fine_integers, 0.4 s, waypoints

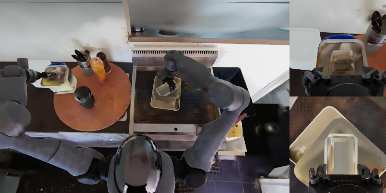R 505 -149 191, 0 1 -100, 83 56 1, 70. L 542 612 282, 55 4 -83, 8 -100 0, 94. Camera -24 -28 1182, 43 3 -90, 2 -100 -2
50540,-14873,19132,-14809,-27699,-140,6990,54186,61217,28234,-29827,-1132,-9060,9356

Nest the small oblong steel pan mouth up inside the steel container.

50409,-14887,19024,-14781,-27726,40,8394,54182,61220,28216,-29819,-1125,-9061,9401
